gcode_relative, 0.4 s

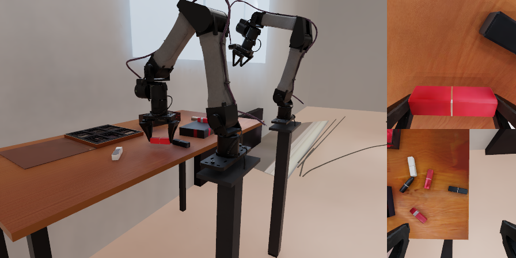R 277 -356 307, 45 0 -89, -1 -100 0, 90. L 281 285 40, -1 1 -100, -93 -36 1, 75. Camera -290 914 287, 54 -80 -24, -83 -56 0

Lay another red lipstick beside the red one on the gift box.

T1 G91 G1 X0.0 Y0.0 Z0.0 A0.0 B0.0 C0.0 S89.6
T2 G91 G1 X5.4 Y-102.8 Z33.1 A0.0 B-0.2 C-5.5 S68.3
